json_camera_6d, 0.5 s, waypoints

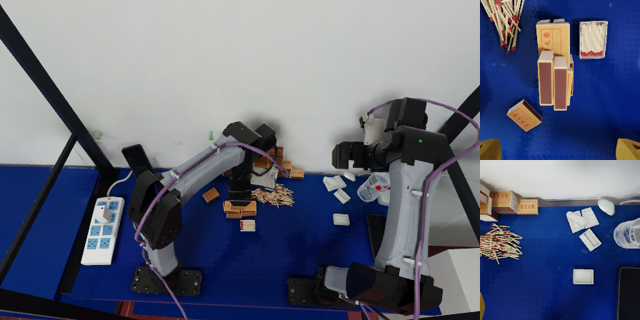R 307 -1 691, -1 8 100, 100 5 1, 93. L 1 91 795, -3 57 82, -2 82 -57, 66. Camera 881, 3 -56 -83
{"right": {"position": [0.307, -0.001, 0.691], "rotation": [0.045, -0.995, 0.084, 0.999, 0.045, 0.005], "gripper": 0.093}, "left": {"position": [0.001, 0.091, 0.795], "rotation": [0.999, 0.032, 0.018, -0.016, 0.821, -0.570], "gripper": 0.066}}

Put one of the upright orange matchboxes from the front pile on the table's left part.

{"right": {"position": [0.307, -0.001, 0.691], "rotation": [0.045, -0.995, 0.084, 0.999, 0.045, 0.005], "gripper": 0.093}, "left": {"position": [-0.008, 0.136, 0.873], "rotation": [0.999, 0.053, 0.001, -0.042, 0.819, -0.573], "gripper": 0.066}}
